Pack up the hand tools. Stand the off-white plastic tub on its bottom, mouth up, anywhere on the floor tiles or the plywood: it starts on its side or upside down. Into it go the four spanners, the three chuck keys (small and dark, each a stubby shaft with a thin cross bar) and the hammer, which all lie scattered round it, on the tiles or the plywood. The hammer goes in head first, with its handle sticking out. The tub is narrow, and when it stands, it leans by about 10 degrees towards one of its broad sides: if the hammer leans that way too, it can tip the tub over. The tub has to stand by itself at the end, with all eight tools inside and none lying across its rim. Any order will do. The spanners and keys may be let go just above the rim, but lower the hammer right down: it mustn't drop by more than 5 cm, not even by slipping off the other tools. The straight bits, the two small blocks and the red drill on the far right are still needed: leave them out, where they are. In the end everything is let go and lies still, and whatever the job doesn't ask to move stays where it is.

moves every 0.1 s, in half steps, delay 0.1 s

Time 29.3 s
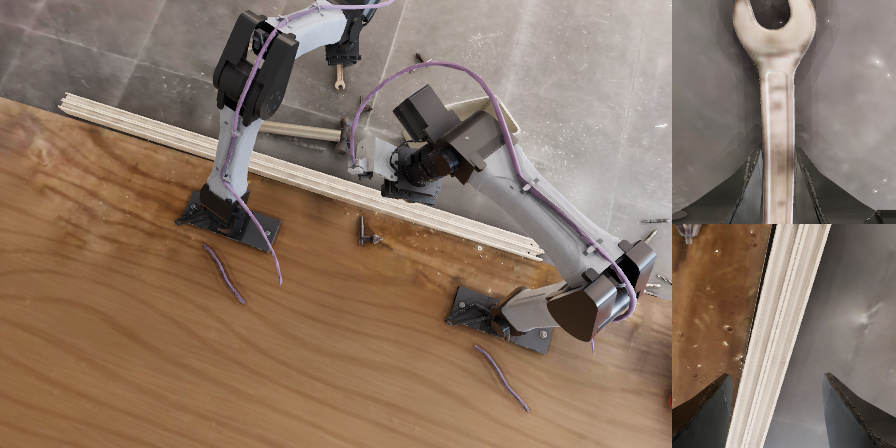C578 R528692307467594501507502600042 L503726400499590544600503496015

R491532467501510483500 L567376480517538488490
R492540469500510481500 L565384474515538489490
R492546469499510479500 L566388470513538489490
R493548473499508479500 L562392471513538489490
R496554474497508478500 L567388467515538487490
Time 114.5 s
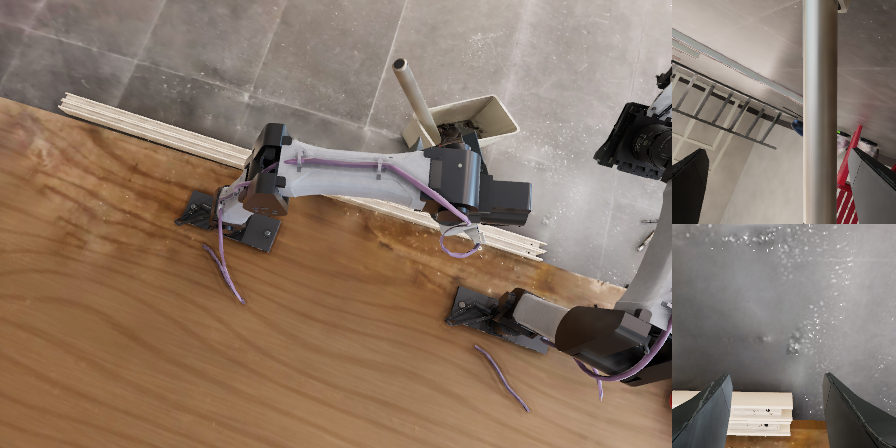C578 R618673322516584551596500471042 L543668326521573565410540484066

done
